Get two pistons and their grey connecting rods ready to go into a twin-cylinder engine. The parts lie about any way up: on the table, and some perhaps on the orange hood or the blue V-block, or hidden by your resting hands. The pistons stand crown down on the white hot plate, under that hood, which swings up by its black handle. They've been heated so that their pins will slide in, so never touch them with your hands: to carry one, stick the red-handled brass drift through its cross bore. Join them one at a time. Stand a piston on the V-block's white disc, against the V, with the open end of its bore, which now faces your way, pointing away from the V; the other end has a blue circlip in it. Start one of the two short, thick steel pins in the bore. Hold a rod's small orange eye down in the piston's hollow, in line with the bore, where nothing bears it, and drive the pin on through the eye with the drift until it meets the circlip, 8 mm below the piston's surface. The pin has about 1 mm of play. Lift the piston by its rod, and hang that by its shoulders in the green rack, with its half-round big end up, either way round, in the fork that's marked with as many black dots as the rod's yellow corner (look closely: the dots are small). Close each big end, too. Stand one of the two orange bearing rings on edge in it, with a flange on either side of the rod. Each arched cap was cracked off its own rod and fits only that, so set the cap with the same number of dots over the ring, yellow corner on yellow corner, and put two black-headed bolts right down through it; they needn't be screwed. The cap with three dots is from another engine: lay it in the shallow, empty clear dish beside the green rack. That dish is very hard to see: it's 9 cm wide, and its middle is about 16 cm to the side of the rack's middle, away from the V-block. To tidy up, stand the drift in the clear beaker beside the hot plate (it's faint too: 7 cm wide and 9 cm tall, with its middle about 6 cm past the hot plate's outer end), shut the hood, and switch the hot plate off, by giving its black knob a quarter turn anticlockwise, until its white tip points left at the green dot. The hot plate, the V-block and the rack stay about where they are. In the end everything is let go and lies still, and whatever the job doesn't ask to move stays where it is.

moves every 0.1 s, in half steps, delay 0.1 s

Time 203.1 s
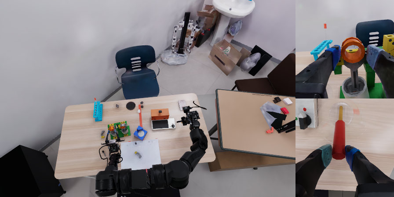C561 R558784355497599514599501517018e556718297 L420776345484476596597512519037e430748258

R502502498498498500519 L498500500500498500514
R502502498498498500519 L498500500500498500510
R500502498498500498515 L500502500500500500508
hold
hold
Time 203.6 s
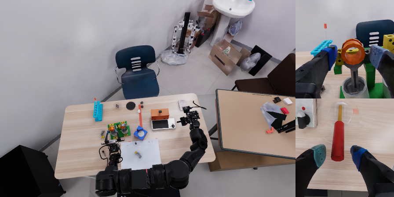C561 R559785355497599513598500518036e556718297 L420776345484476596597512520046e430748258

hold
hold
R502472496500502500500 L505498470
R505444494 L509496441498500502500
R506448499 L507502442
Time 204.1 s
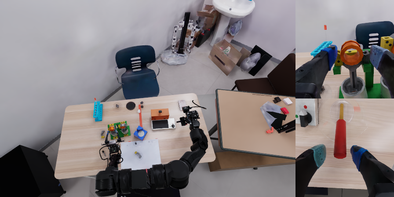C561 R558782354498599512598500518036e557718296 L421775342484475595597512520046e430748255

R476464504514504499500 L515512461482506502500
R448474499524508496500 L529514472469512505500
R428490494527504494500 L539514469467516507500
R424504493527504494500 L541518469467516505500
